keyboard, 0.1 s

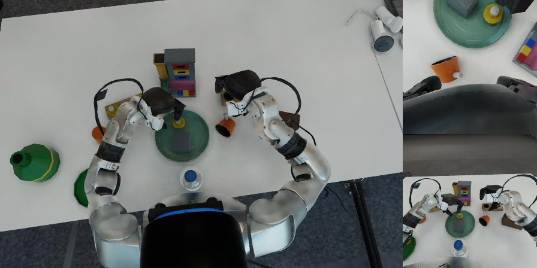R 71 594 273, -35 93 -12, -55 -10 83, 68, tips -28 42 122, -28 125 123, -53 48 55. L -95 651 235, 26 89 -38, 81 1 58, 30, tips 25 62 122, 29 108 118, 58 47 55. Camera 725, 0 96 29, 100 0 0

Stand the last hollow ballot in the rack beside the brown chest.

R> a18 f9 s3 i4 q5 l3 x14 thumb 0 2 0 index 0 -2 0 L> a12 r2 s8 i4 e4 j3 z6
